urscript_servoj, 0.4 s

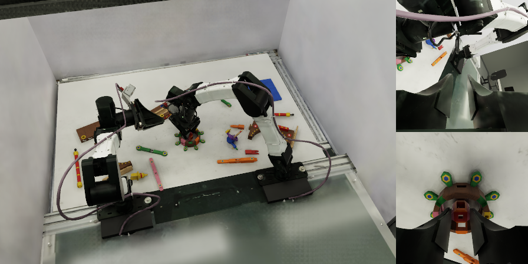R joints 49 119 86 -41 2 11, 274 12 33, 20 18 -96, 61 -79 -2, 30. L joints -3 57 28 16 76 -48, 195 126 244, 20 -98 -6, -46 -15 88, 24. Camera -595 162 1148, 61 -14 -78, -22 -98 0
servoj([0.8596, 2.0790, 1.5010, -0.7170, 0.0319, 0.1931]) # right
rq_move(167) # right
servoj([-0.0522, 0.9941, 0.4874, 0.2740, 1.3200, -0.8429]) # left
rq_move(184) # left

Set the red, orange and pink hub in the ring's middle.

servoj([0.8596, 2.0841, 1.4902, -0.7170, 0.0343, 0.1915]) # right
rq_move(255) # right
rq_move(185) # left
